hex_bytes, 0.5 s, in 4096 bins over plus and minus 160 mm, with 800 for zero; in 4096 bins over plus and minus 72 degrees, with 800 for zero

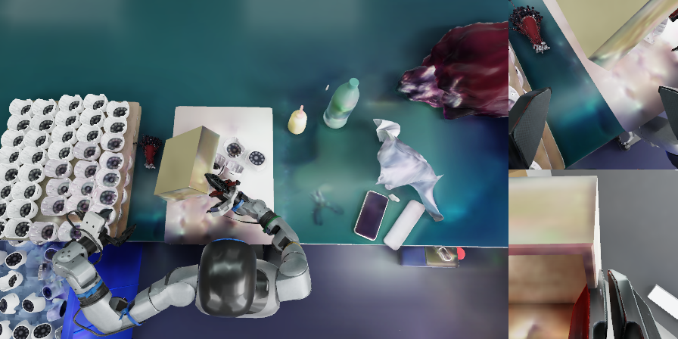R -145 892 253, -62 -68 40, 73 -68 -1, 4. L -380 864 120, 43 59 68, 87 -6 -50, 82. Camera 1087, -1 96 29, 100 1 0

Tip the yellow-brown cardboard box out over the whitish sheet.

8147EB7D87A77F1811FFF800800800800800800000
